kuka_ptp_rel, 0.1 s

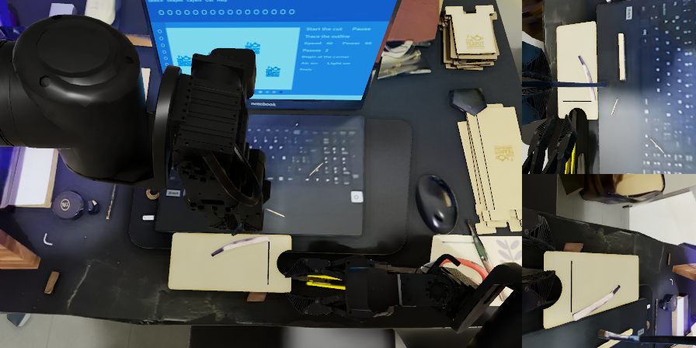R joints 13 -32 41 -96 15 -2 41, 153 16 35, -2 79 -61, 100 3 0, 25. L joints -72 46 -104 -123 158 10 76, 226 94 190, -19 0 -98, -1 -100 0, 8. Camera 153 30 716, 27 7 -96, 6 -100 -6

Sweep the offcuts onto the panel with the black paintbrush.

R: GRIP(18.4)
L: PTP_REL {A1 0.46, A2 -0.34, A3 -0.30, A4 0.29, A5 -0.61, A6 -0.37, A7 -0.31}
L: GRIP(0.0)
